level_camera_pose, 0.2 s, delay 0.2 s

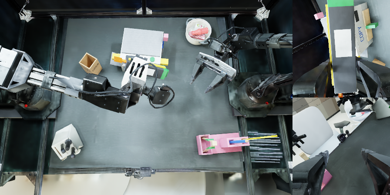R 191 708 226, -65 7 -76, -69 37 63, 57. L -27 647 278, 17 70 70, -33 70 -63, 40. Camera 906, 0 97 25, 100 0 0
R548677307435507424431537563057 L493662319517570570467570437040

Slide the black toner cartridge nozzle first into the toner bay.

R539673317416505446455549575058 L494662320516569571467571438020
